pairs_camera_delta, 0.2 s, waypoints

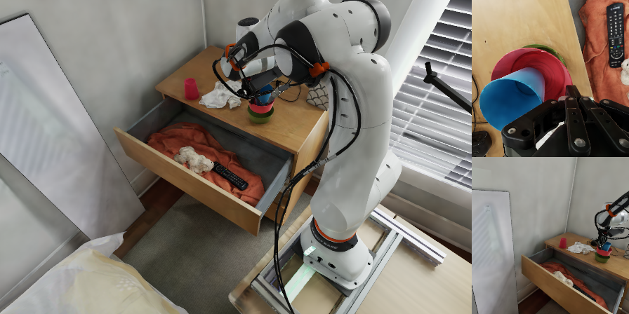R 65 -236 1154, 8 57 82, -79 53 -30, 3. Camera 888, 0 -62 -78

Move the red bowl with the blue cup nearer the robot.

position x=+0 y=-2 z=+2 rotation rx=-0.1 ry=+0.7 rz=+0.2 grip=-3
